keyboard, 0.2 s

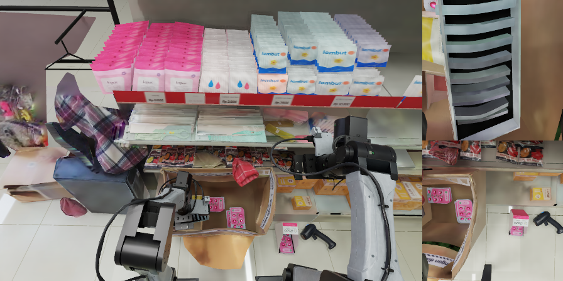R 306 550 343, -4 89 45, 100 2 5, 98. L -85 870 325, 6 99 14, 11 13 -99, 98. Camera 1268, 2 77 63, 100 -2 0

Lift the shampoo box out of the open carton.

L> d2 f19 w2 l2
